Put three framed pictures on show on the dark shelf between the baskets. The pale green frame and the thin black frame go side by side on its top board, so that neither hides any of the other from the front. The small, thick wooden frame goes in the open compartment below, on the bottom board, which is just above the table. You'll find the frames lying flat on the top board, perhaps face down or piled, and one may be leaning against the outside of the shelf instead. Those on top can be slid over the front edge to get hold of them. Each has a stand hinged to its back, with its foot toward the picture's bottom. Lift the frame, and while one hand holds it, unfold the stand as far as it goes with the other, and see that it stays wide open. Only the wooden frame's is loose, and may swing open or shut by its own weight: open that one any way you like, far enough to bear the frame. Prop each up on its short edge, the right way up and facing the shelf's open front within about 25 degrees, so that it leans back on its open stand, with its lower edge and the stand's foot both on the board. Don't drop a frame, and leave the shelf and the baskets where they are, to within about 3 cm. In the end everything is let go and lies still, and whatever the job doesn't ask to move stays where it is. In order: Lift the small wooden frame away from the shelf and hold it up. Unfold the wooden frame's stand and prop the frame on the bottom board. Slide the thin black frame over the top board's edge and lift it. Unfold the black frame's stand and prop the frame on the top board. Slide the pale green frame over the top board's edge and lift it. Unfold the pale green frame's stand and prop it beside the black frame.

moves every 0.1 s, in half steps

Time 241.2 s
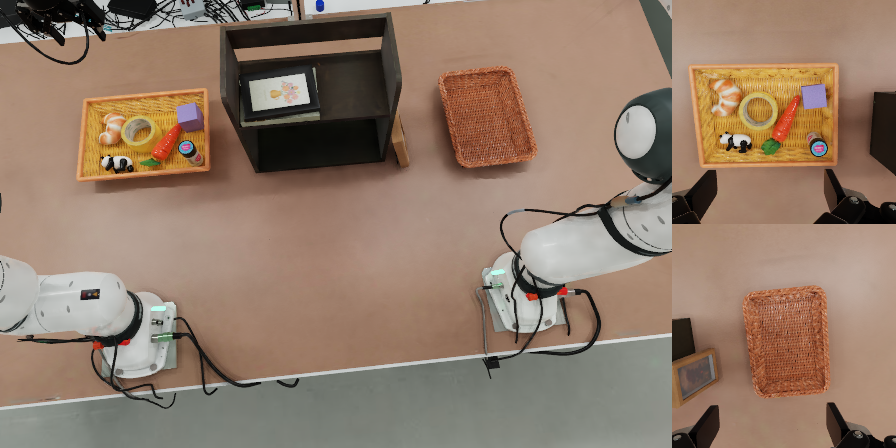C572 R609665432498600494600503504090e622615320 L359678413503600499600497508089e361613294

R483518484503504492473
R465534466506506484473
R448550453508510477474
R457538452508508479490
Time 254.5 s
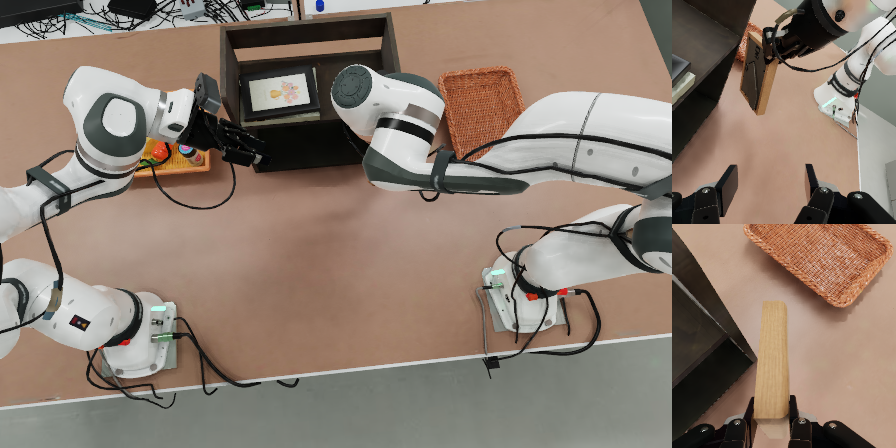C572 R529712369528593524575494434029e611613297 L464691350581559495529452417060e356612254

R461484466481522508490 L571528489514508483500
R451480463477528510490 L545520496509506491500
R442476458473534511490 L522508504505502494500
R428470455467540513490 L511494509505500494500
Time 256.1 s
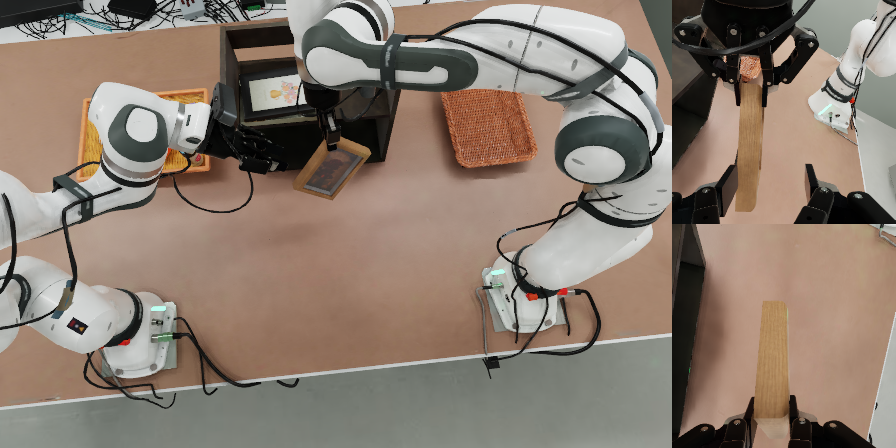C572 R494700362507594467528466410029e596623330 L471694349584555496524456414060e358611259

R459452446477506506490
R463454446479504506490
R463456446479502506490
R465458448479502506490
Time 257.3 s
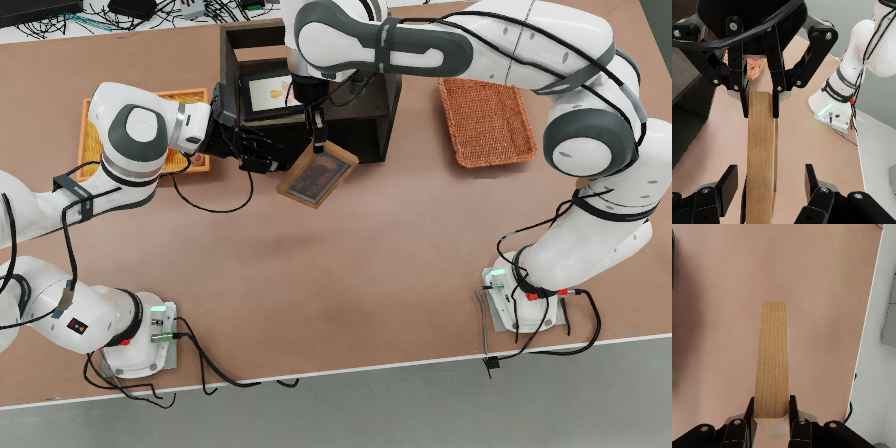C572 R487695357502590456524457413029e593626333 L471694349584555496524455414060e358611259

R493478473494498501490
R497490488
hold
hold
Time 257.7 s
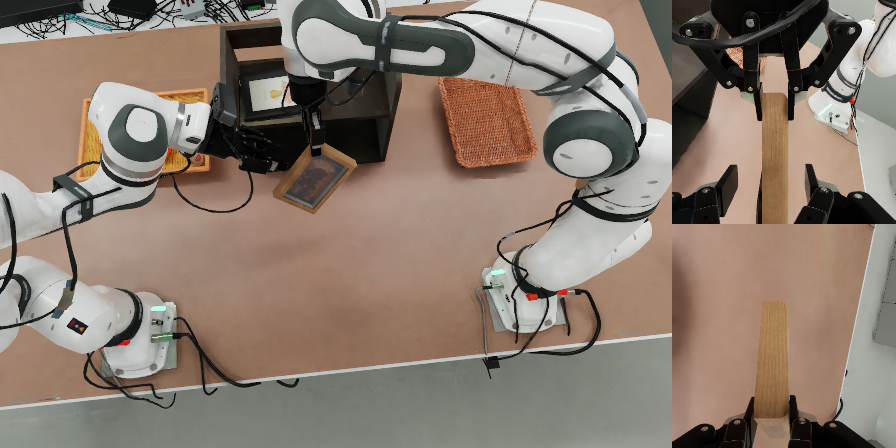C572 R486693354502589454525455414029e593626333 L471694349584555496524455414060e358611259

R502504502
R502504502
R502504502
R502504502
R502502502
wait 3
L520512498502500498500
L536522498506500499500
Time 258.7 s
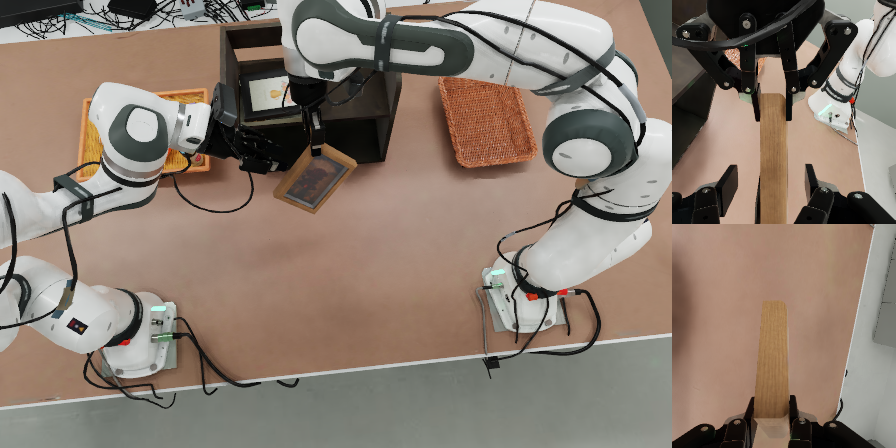C572 R487693354502589454524455414029e593626333 L471694349584554496524456413060e358611259

L536522498
L540526498
L540524500
L538520502
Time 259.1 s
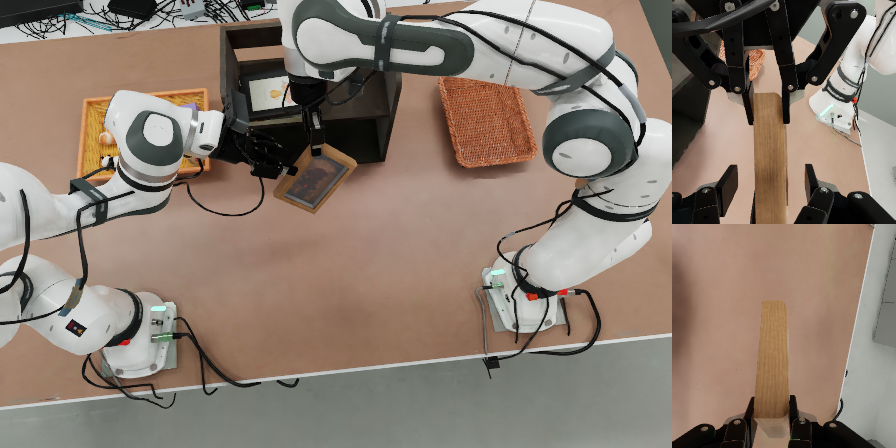C572 R487693354502589454524455414029e593626333 L477698348584554496523457413060e361610263

L530516503
L526512503
L522510502
L522510502
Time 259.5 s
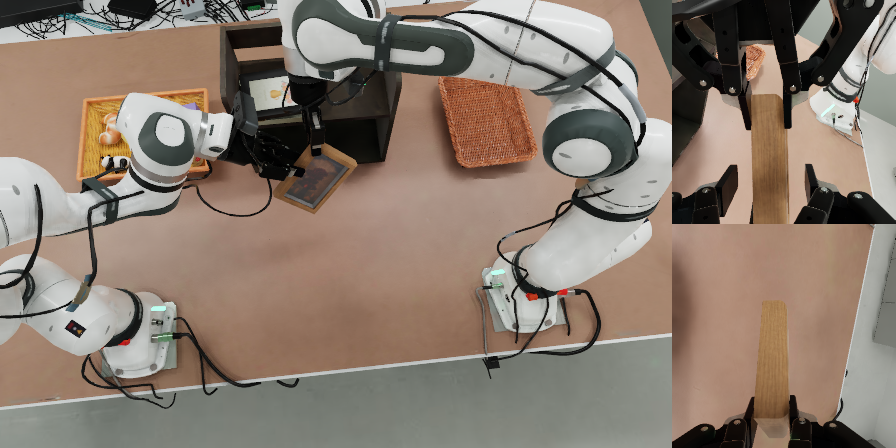C572 R487693354502589454524455414029e593626333 L480700348584554496523457413060e363610266

L522510500
L522510500
L522510500
L518506500
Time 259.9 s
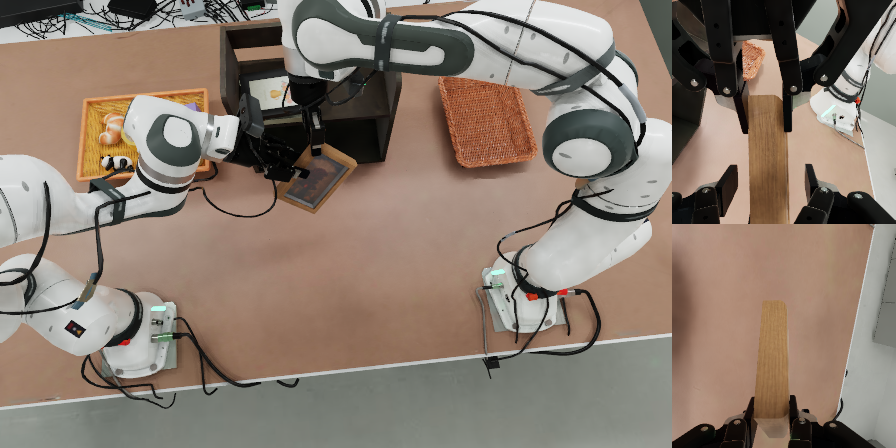C572 R487693354502589454524455414029e593626333 L482701348584554496523457413060e364610268

L512504501
L508500501
L506498501
L506498501
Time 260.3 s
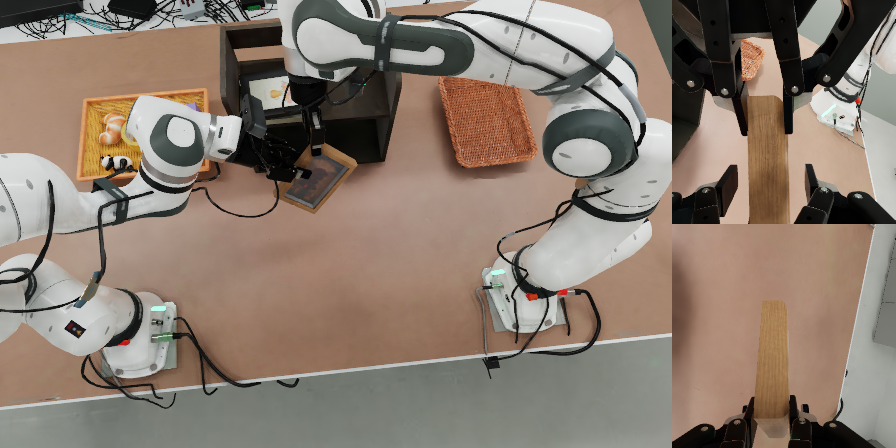C572 R487693354502589454524455414029e593626333 L483702348584554496523457413060e365610269

L504498500502498500460
L504498500502498500460
L502498500502500500460
L500498502502500500460
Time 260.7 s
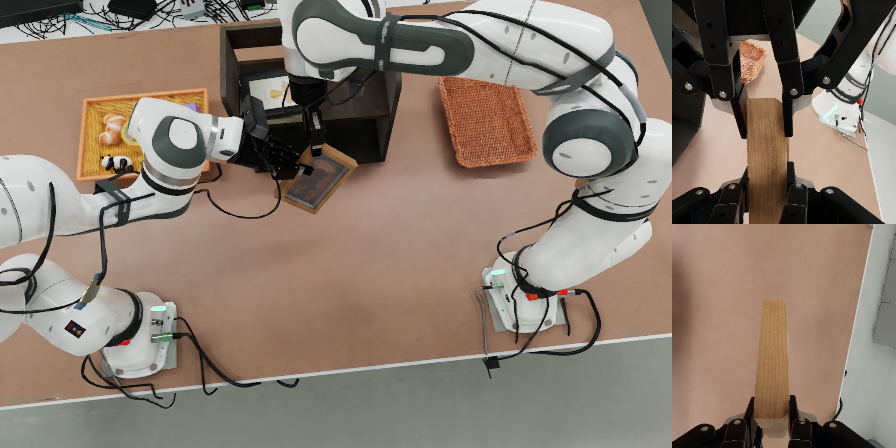C572 R487693354502589454524455414029e593626333 L484702348584555497524458412030e365610269

L498498500500500498471
L498498500500500498471
L498498500500500500471
hold
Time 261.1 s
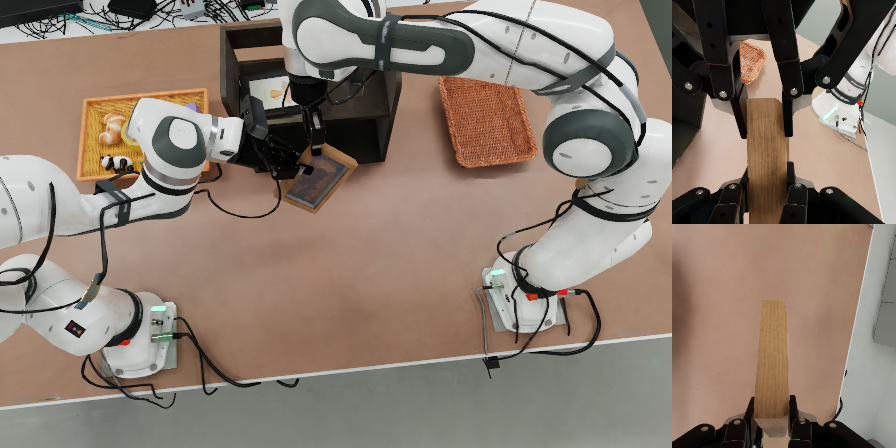C572 R487693354502589454524455414029e593626333 L484702348584554497524458412029e365610269

hold
hold
hold
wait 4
R500502500502500500532
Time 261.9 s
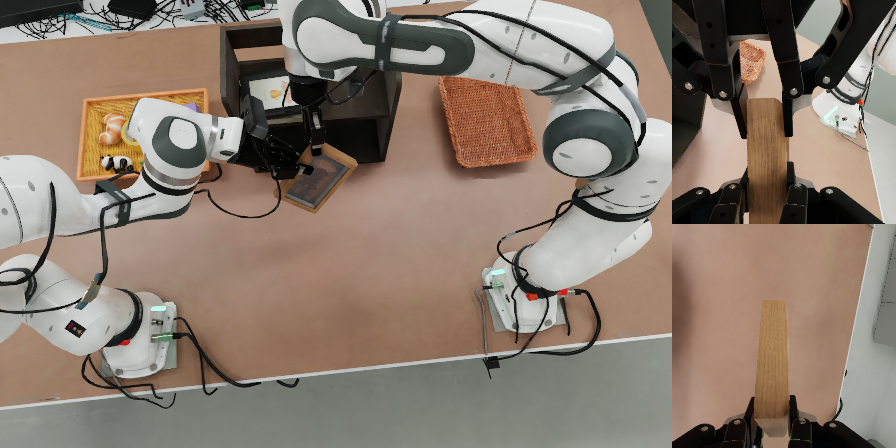C572 R487693354502589454524455414029e593626333 L484702348584554497524459412029e366610269

R500502500502500500532
R500502500502500500532
R500502500500500500522
R500506500500500500510
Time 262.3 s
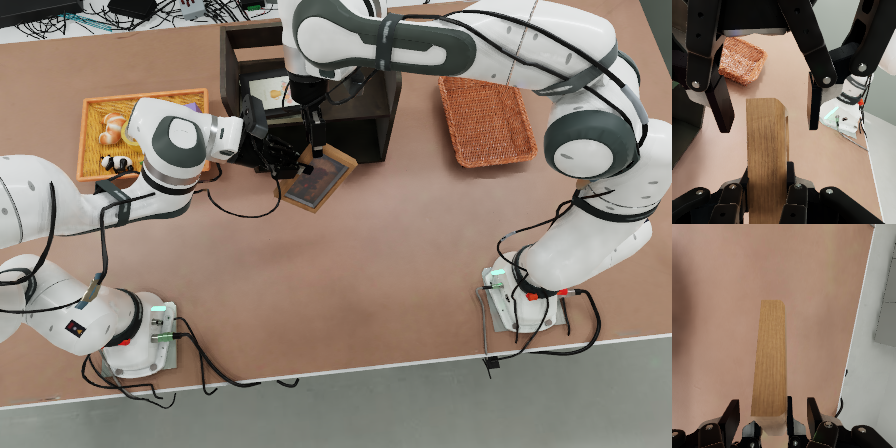C572 R487692354501589455524456414061e593626333 L484702349584554497524458412029e366610269

R500508500
R500508500
R502506500
hold
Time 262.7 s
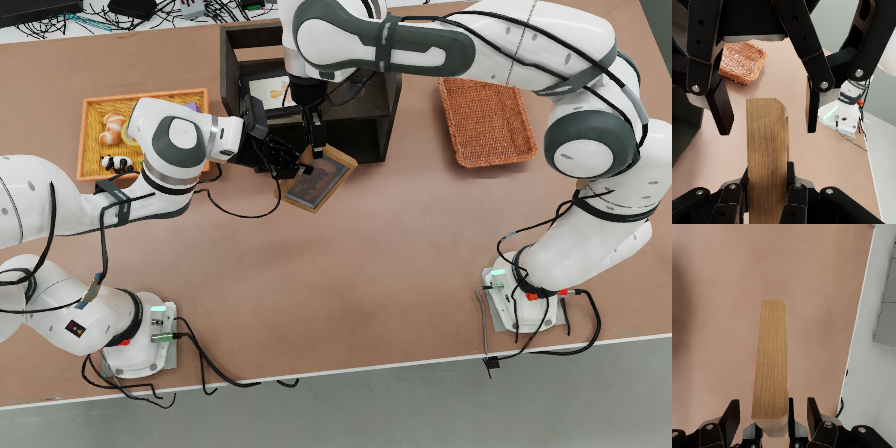C572 R487693354501589454524456414061e593626333 L484702348584554497524458413029e366610269

hold
hold
hold
hold
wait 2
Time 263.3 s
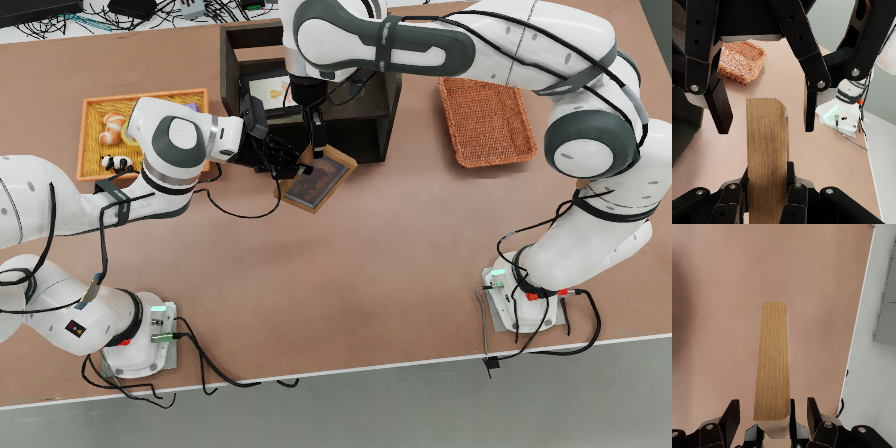C572 R487693354501589454524455414061e593626333 L484702348584555497524458412029e365610269

hold
R499472514
R497446526
R498420540
R499406548
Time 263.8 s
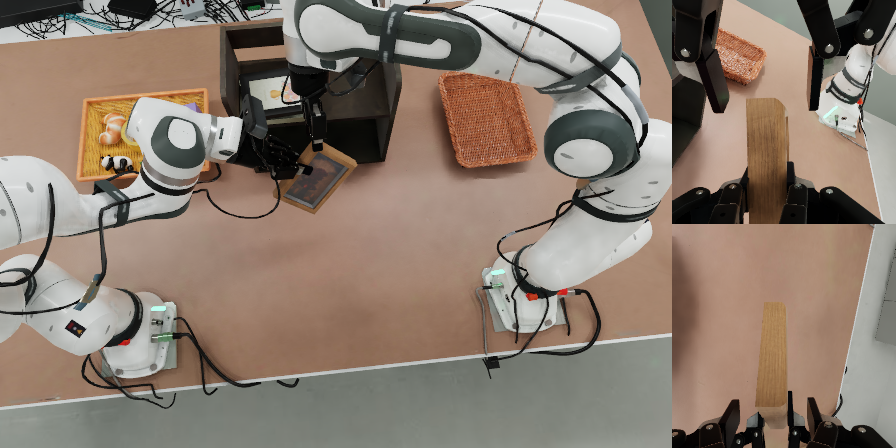C572 R487686357500589455525457413061e593626333 L483702348584555497524458412029e365610268

R500396546493488507505 L495480506505512490490
R494394542488480519505 L493458509508524481490
R493402535483472528500 L486438519513534473490
R491410529479468534500 L483426530517538468490
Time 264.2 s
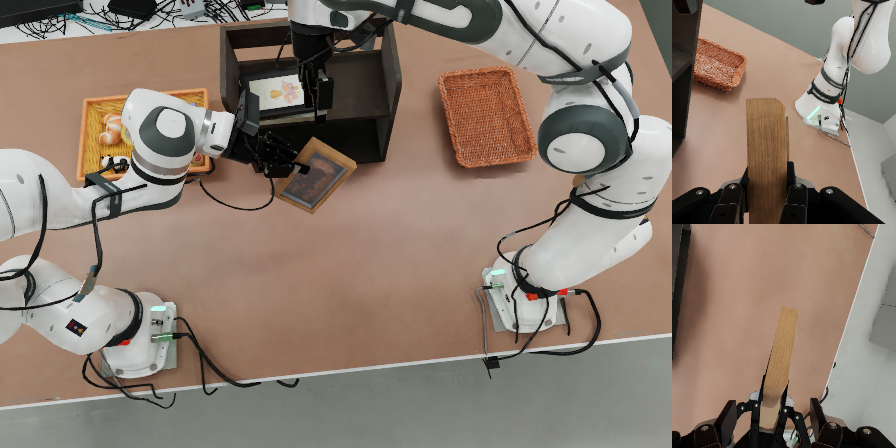C572 R488669362495588453537458417066e592628336 L482696347587548488510458410029e364610269

R493424525476468536500 L484424537519538466490
R496438524476468538500 L491426535521536466490
R496450522478468540500 L497434536522534464490
R498458520480468542500 L500440538522534464490
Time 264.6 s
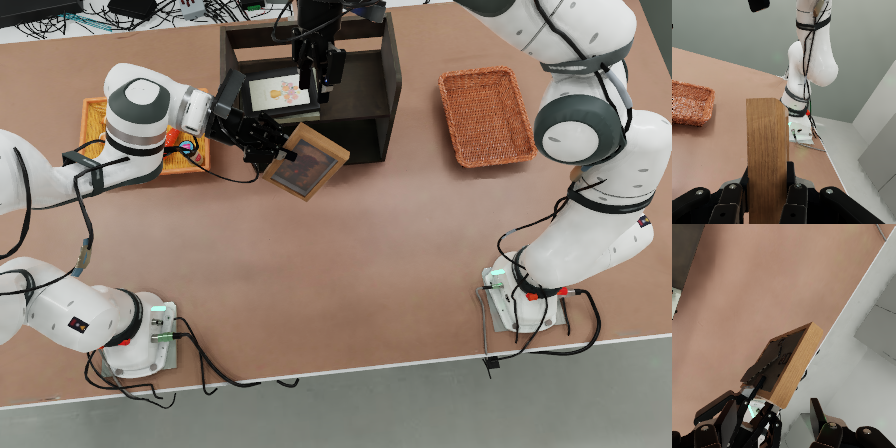C572 R488660365486583446558462427066e593630340 L478683348591534475486466407029e363610271

R500466518482470542500 L502446542522534462490
R500468518484470545500 L503448549524534462490
R498476518485472547500 L503450551524532460490
R496482518487474547500 L503450553524530460490
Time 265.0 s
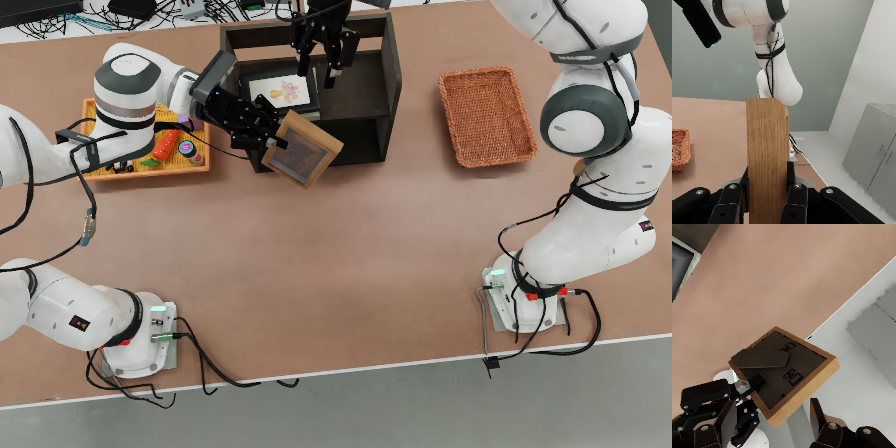C572 R489654368476575438575474439066e597630343 L475673350590520461465479408029e365610278

R494488518489478547500 L503450551524528458490
R496492516493478548500 L503452551524526458490
R499492514495480548500 L501452550526526456490
R503492514499482548500 L501452550527524454490
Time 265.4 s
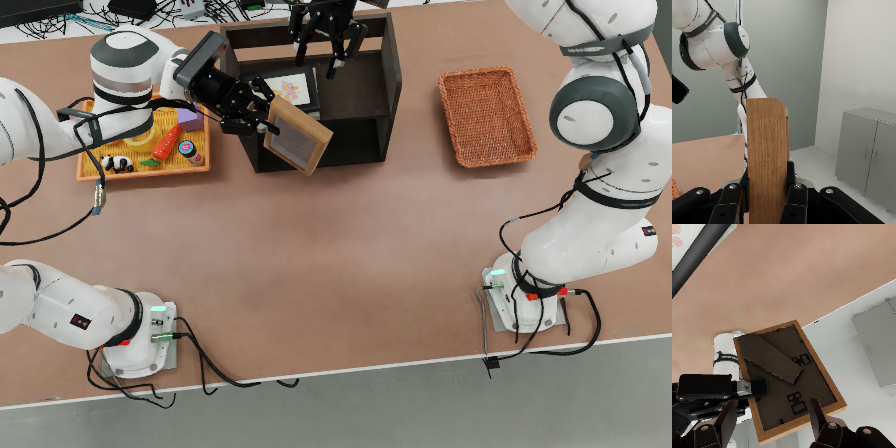C572 R488652372465565433586494450066e602629344 L473663352586507450450497413029e367611287

R505492513501484548500 L501450550525522454490
R507494511505486549500 L503452553525522452490
R509494511505488547500 L503450553523520450490
R509494511507490547500 L505448555523518448490
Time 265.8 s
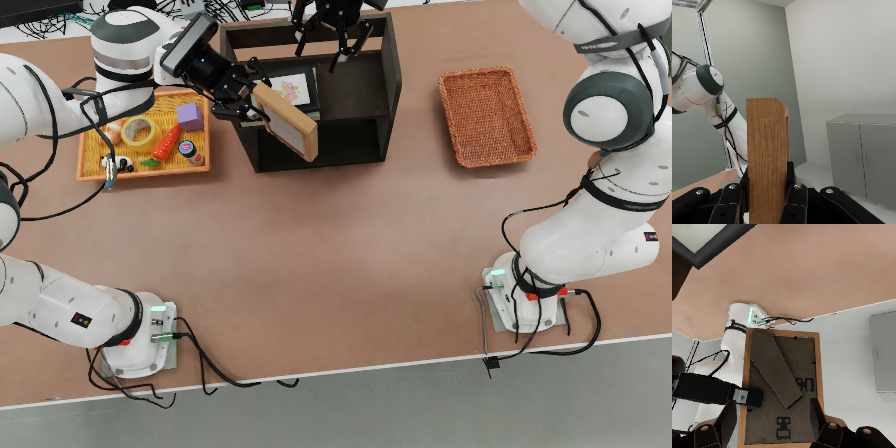C572 R488650375455556430588518457066e607627344 L470654354579497439440517422029e370614295

R507494511509490547500 L506446557521518448490
R507494511510492545500 L508448557519514448490
R506496505507494533500 L513462554514510457490
R500498500507496531500 L517480550509502469490
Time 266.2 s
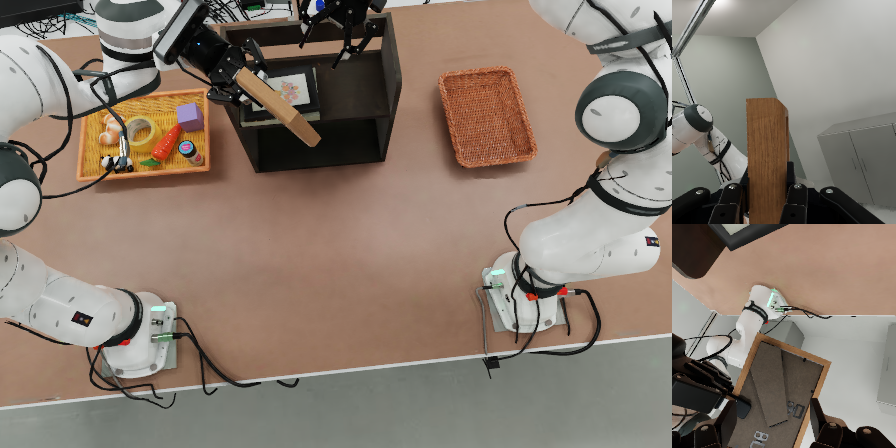C572 R489649377447548430584538462066e610625342 L468647356571489430437535430029e373617303

R494498495509496533500 L520494544504498478490
R487504487507498527500 L520498538502496482490
R486508479504500517500 L519498534500494484490
R484510474503500508500 L519498534500494484490
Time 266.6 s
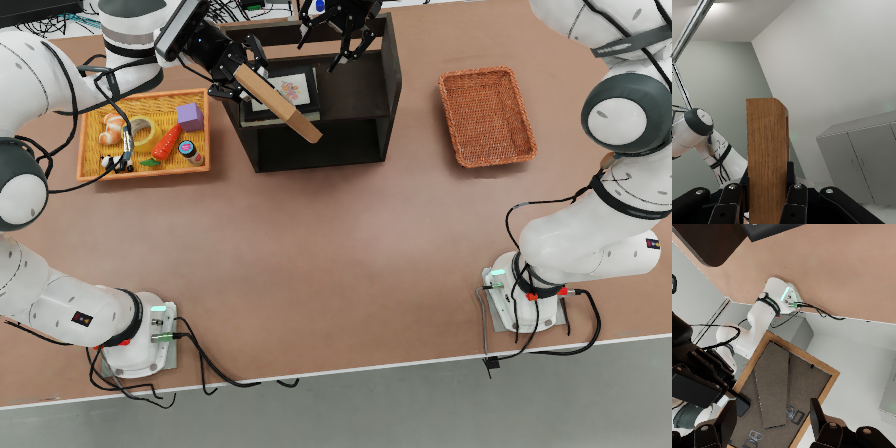C572 R488651376442543430579550465066e612624340 L468646357570488430437537432029e373618305

R486506477 L519500534500494484490
R486502479 L517502530499496488490
R488500483 L514506521501498492490
R488500483 L509502511
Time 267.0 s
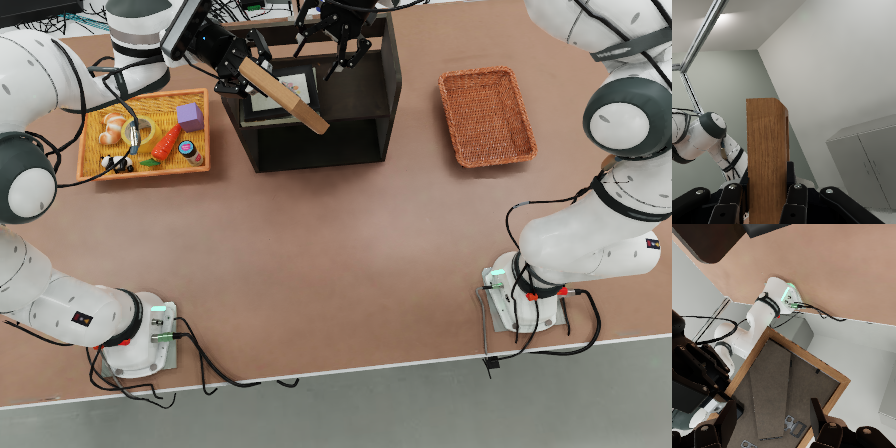C572 R486652374442543431579550465066e611623338 L470647361571484431441541430029e375619308

R487500485 L504498502
R491496487 L500494498
R493494491 L498494496
R495492493 L496496496
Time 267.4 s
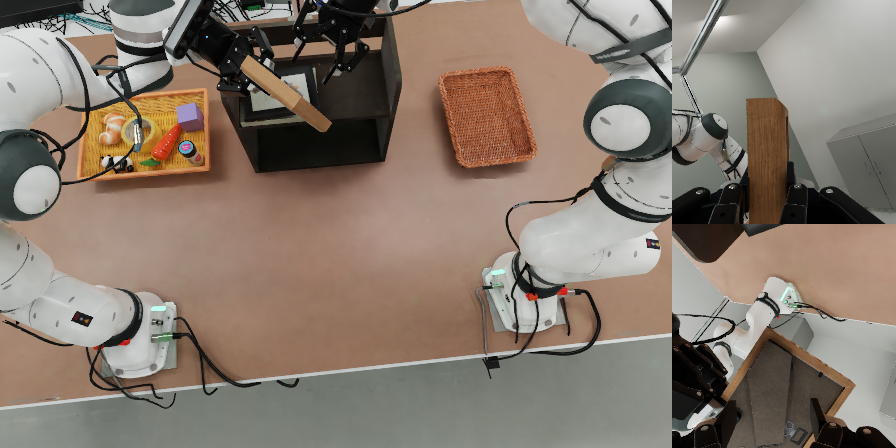C572 R485653373442543431579550465066e611623337 L471646362570484431441542431029e375620309

R494490495 L497498494
R494490495 L497500494
R494490495 L496500496
R496492496 L496500496
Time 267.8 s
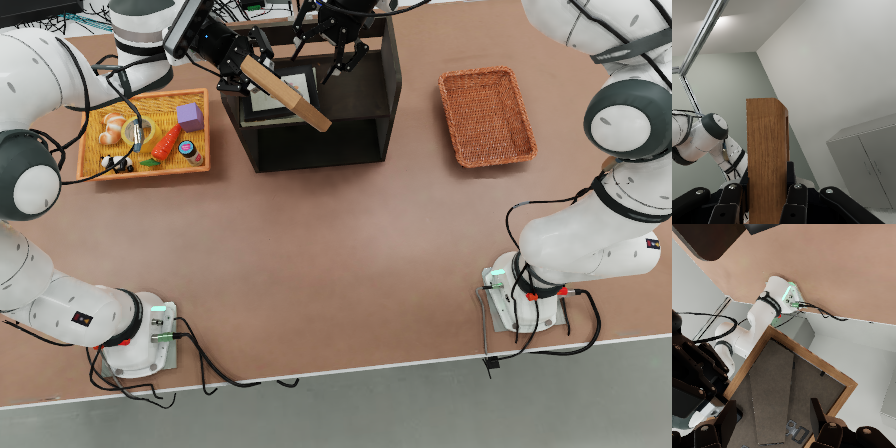C572 R485653372442542431579551465066e611622337 L471646362570484431441542431029e375620309

R498496496 L496500496
L499500494
L499500494
L499502494
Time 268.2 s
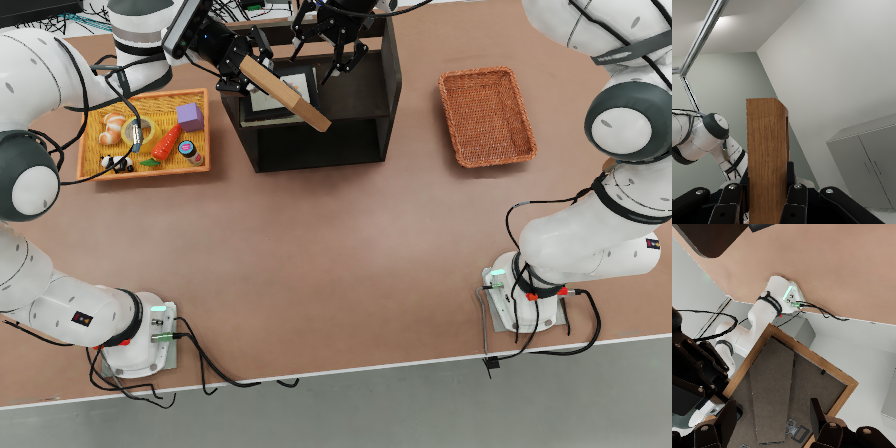C572 R484652372442543431579551465066e611622336 L471646361570484431441542431029e375620309

hold
hold
hold
hold
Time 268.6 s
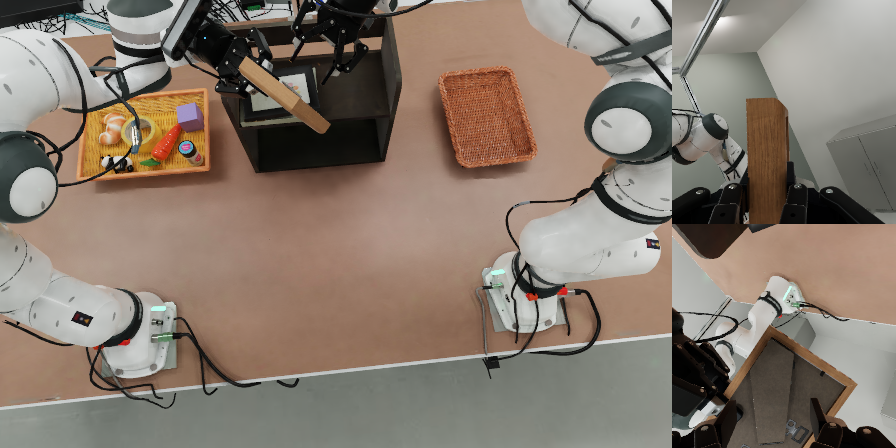C572 R484652372441543431578551465066e611622336 L470646361570483431441541430029e375619308

L502502502
L502502502
L502502502
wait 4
R489506489500500504500
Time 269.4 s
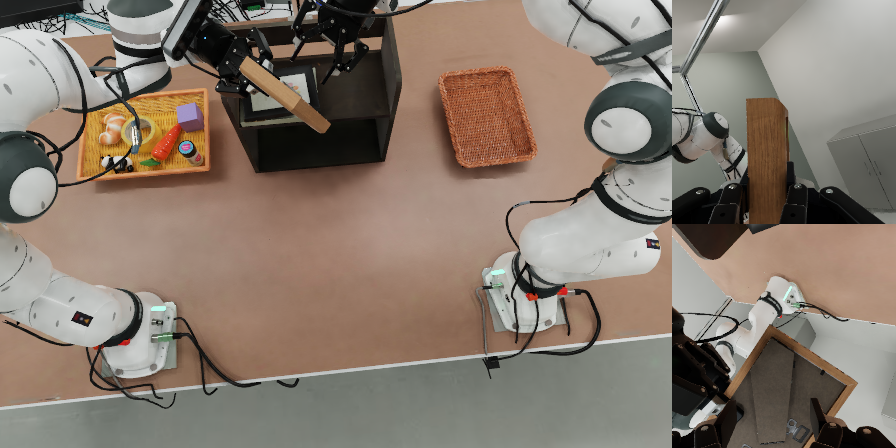C572 R484652372441542431578551465066e611622336 L471646361571484431441541430029e375619308

R480514478497500506500
R473522471499502506500
R471526469499502506500
R473524471
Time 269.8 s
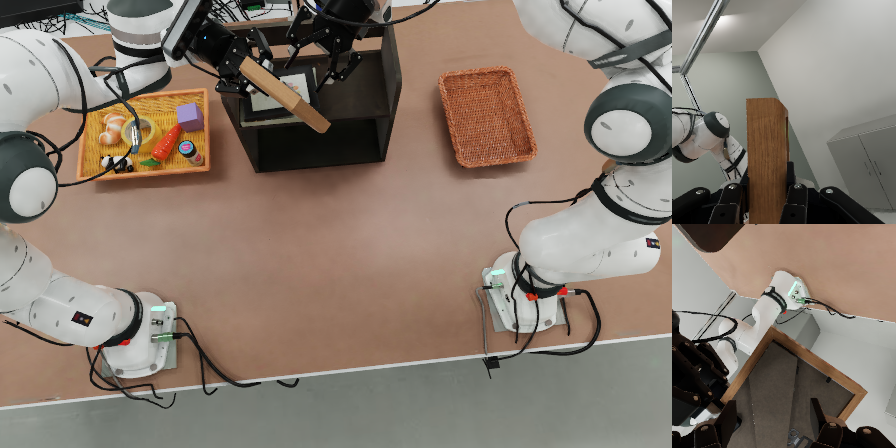C572 R481655369440539430576554464066e611622336 L471646361571484431441541430029e375619308

R482514480
R489506489
R494500495
R496498498
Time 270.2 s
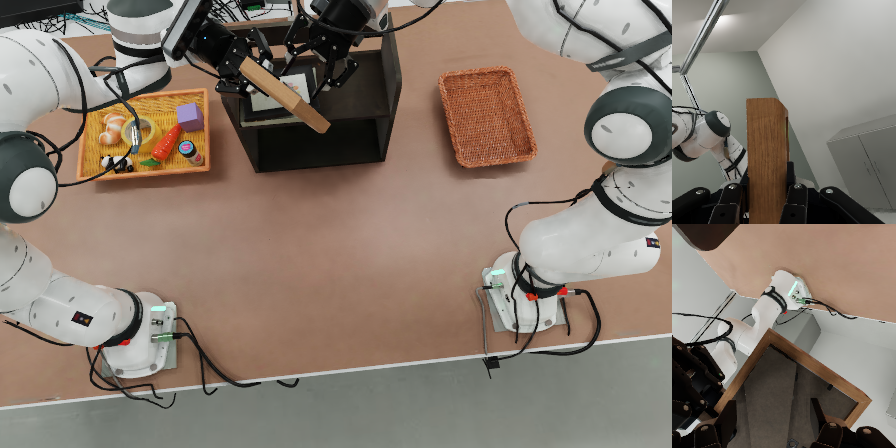C572 R480656367440539430576554464066e610621335 L471646361571484431441541430029e375619308

R493502493
R489504487
R487506485
R488508483
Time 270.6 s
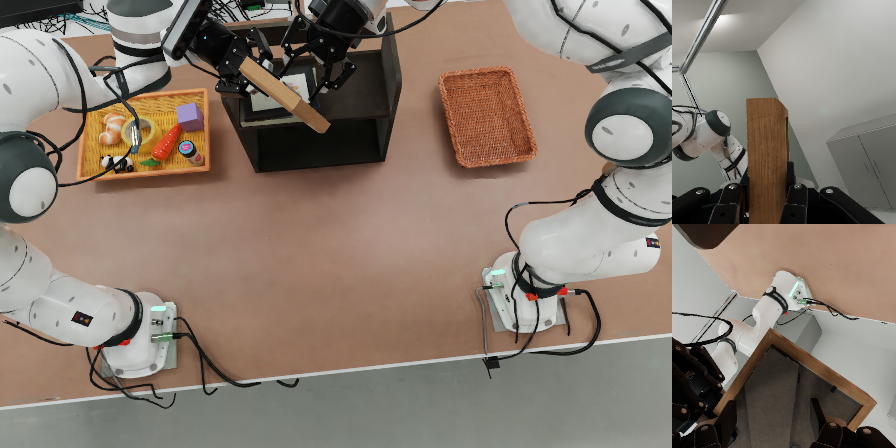C572 R478657366439539431576554464066e610621334 L471646361571484431441541430029e375619308

R487508485
R487508485
R489506489
R493504491
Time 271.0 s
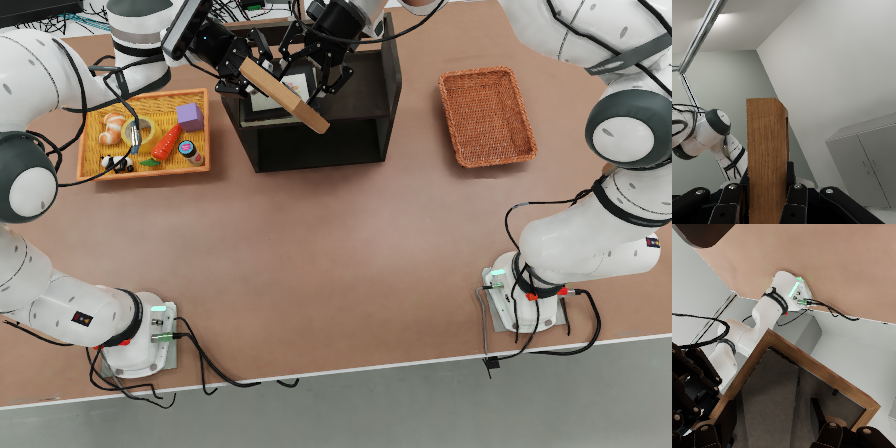C572 R477658365439539431576554464066e610621334 L470646361570484431441541431029e375619308

R495502491
R495502491
R495502491
R495502491
R495502491500500500460
R495502491500500500460
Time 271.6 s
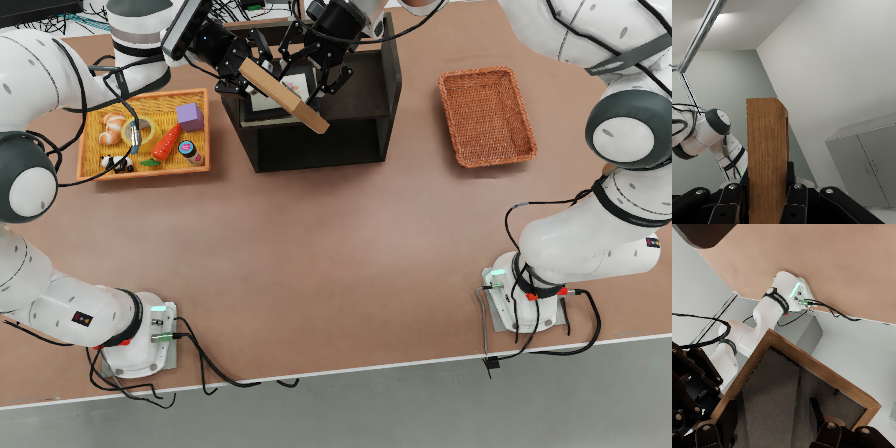C572 R477657365438539432575555463056e610621334 L470647360570485430440541431029e375619308

R497502492500500500460 L502498502
R501506488500496498460 L501494506
R501502490500496498460 L505496511
R501502490500496498460 L505496511
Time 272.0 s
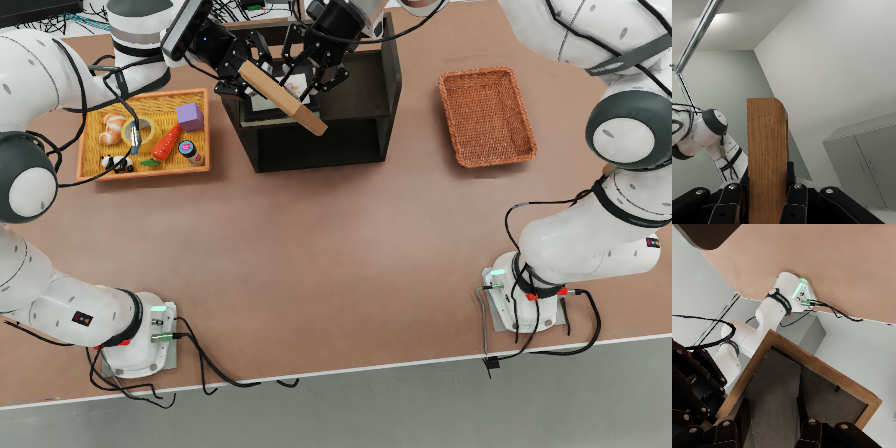C572 R477657365438539432575555463042e610621333 L470647360570485430440541431029e375619308

R501502490500496498460 L505496511
R501502490 L505496511
R501502490 L505496511
R501502490 L505496511
R501502490 L505496511
R501502490 L505496511
R501502490 L505496511
R501502490 L505496511
R501502490 L505496511
R501502490 L505496511
R501502490 L505496511
R501502490 L505496511
R501502490 L505496511
R512496499509504495490 L503496508492492501490
R521490510519510490490 L503496506486488503490
R528484517527516487490 L502496504481482506490
R534478519532520483490 L500498498477480508490
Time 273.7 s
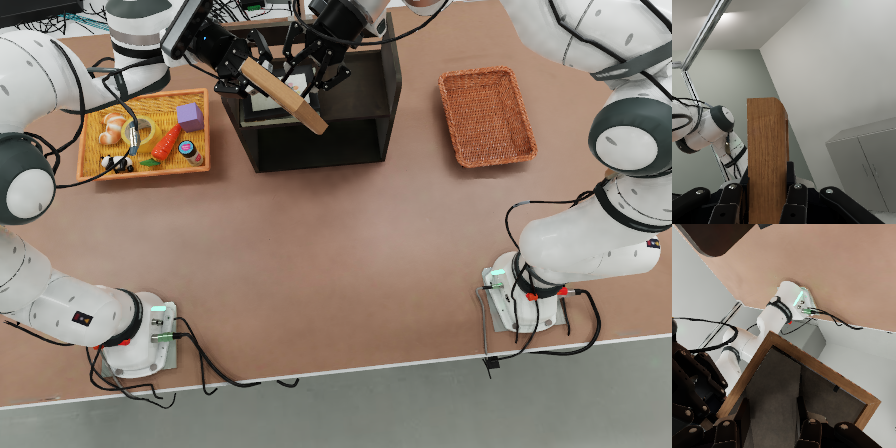C572 R477657366436544437574556463042e610619328 L471646360572483432441537428029e374619307

R538476520536524479490 L497500494475478510490
R538476518536524477490 L495504491473478509490
R533482513526518482490 L493508493479482508490
R531482511524516482490 L493510493479484508490
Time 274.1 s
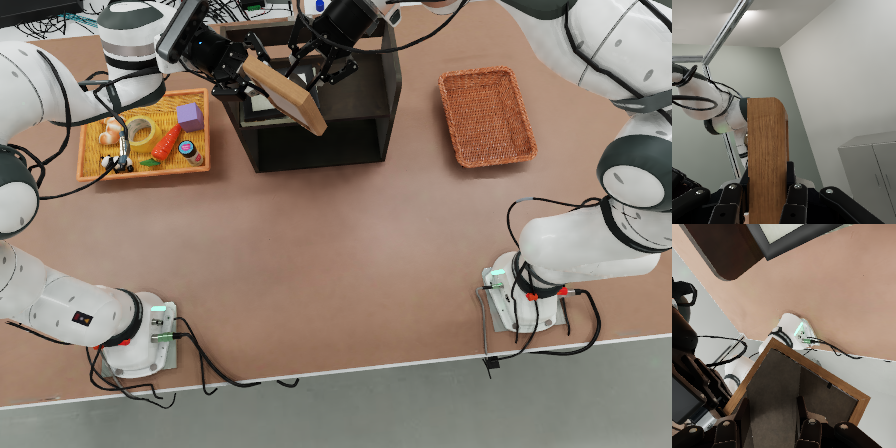C572 R480654368433557452574556464042e610615315 L471644359577481439445529422029e372616301

R531484511522514484490 L492512497479484508490
R531484513519514486490 L492512499479484508490
R531482513519514486490 L492512499479486510490
R531478511522514484490 L490512497479486510490
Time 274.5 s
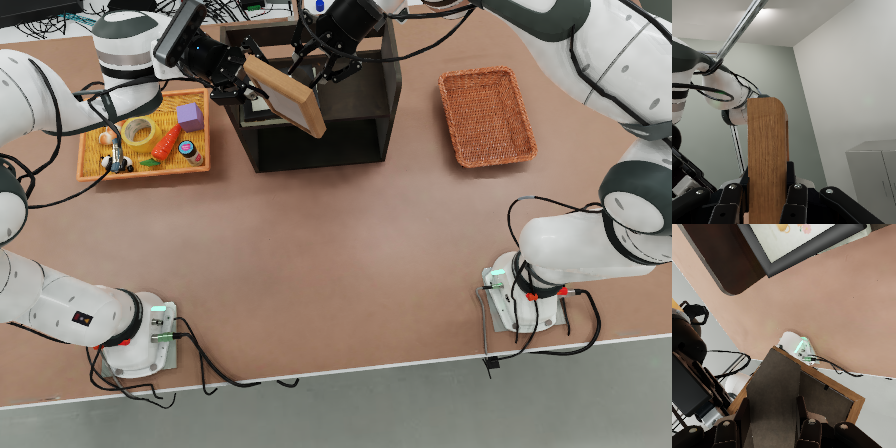C572 R482653369433563462574556463042e609614307 L471644359580479444448522417029e370614297

R531476509522514484490 L490512497479486510490
R529478507517510486490 L490512497483488508490
R526482505513506489490 L492514499485490505490
R522488504507504491490 L492514501489492505490
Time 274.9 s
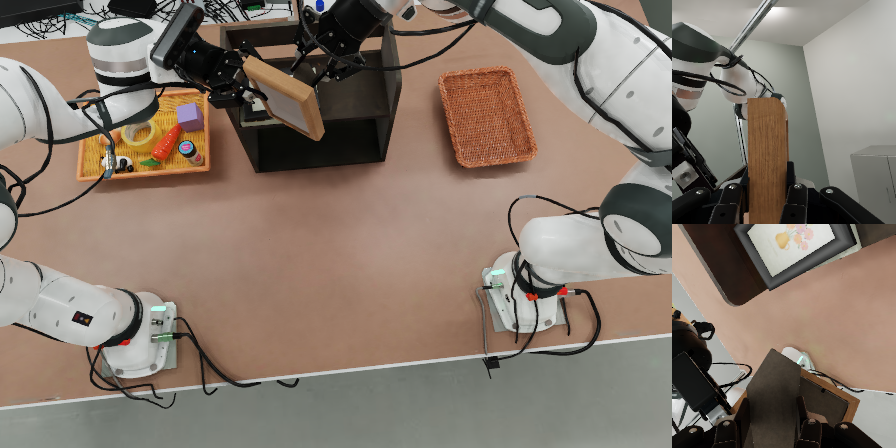C572 R483651369433568470574556464042e608614300 L470644358583479448451518415029e369613294

R520490506505502492490 L493514505490494503490
R517490508503500492490 L493512507490494503490
R517488508503500494490 L493510507492494501490
R515486508 L491510507494494501490
